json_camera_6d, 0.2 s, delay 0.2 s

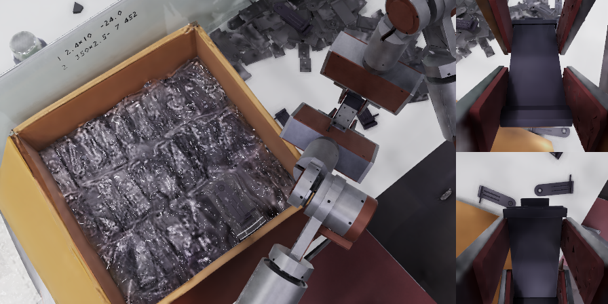R 238 -95 933, 0 31 95, 84 51 -17, 35. L 215 -59 924, 38 -35 86, 84 51 -16, 36. Base. Camera 1102, 0 -30 -95
{"right": {"position": [0.238, -0.095, 0.933], "rotation": [0.538, -0.801, 0.262, 0.843, 0.512, -0.166], "gripper": 0.035}, "left": {"position": [0.215, -0.059, 0.924], "rotation": [0.380, -0.784, -0.492, 0.845, 0.510, -0.160], "gripper": 0.036}, "base": [0.000, 0.000, 0.000]}

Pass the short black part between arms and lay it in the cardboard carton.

{"right": {"position": [0.238, -0.095, 0.933], "rotation": [0.537, -0.802, 0.261, 0.843, 0.511, -0.166], "gripper": 0.058}, "left": {"position": [0.215, -0.059, 0.924], "rotation": [0.379, -0.783, -0.492, 0.845, 0.510, -0.160], "gripper": 0.000}, "base": [0.000, 0.000, 0.000]}
